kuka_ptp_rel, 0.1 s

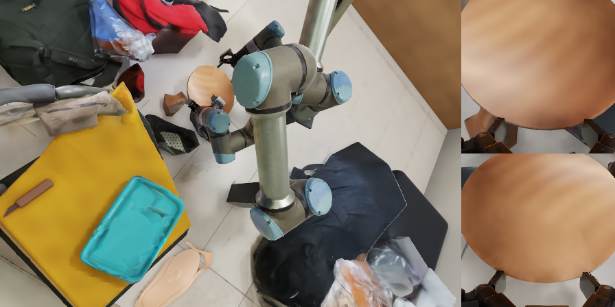R joints 20 -30 148 -186 -67 -332, 290 -289 117, 26 46 -85, 96 -24 16, 87. L joints 43 -28 135 -217 -103 -121, 349 -64 125, 4 -37 -93, -95 27 -15, 88. Camera 603 389 1247, -36 -27 -89, -86 -28 43

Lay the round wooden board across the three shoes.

R: PTP_REL {A1 1.30, A2 0.04, A3 -0.03, A4 -0.27, A5 0.08, A6 0.58}
R: GRIP(87.6)
L: PTP_REL {A1 0.52, A2 0.36, A3 0.51, A4 -0.83, A5 -0.07, A6 -0.22}
